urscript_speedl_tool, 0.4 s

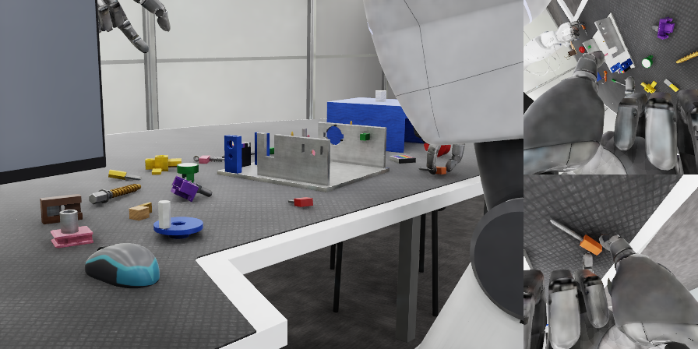R 351 238 1230, -4 100 8, 89 0 45, 28, tips -51 -79 195, -49 -115 196, -28 -79 94, -8 -80 88, 11 -86 81. L -170 -13 1006, 65 75 7, -63 49 59, 51, tips -54 69 193, -54 132 194, -26 85 90, -5 87 85, 13 92 75. Camera 251, 0 20 98, 100 0 0

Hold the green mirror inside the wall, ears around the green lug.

speedl(in_tool([0.001, 0.000, 0.002, -0.02, 0.00, 0.00]), a=5) # right
rq_move(255) # right
set_thumb([0.012, -0.023, -0.010]) # right
set_index([0.008, 0.024, -0.009]) # right
set_middle([0.000, 0.000, 0.000]) # right
set_ring([0.000, 0.000, 0.000]) # right
set_little([0.000, 0.000, 0.000]) # right
speedl(in_tool([0.000, 0.000, 0.000, 0.00, 0.00, 0.00]), a=5) # left
rq_move(112) # left
set_thumb([0.000, 0.000, 0.000]) # left
set_index([0.000, 0.000, 0.000]) # left
set_middle([0.000, 0.000, 0.000]) # left
set_ring([0.000, 0.000, 0.000]) # left
set_little([0.000, 0.000, 0.000]) # left
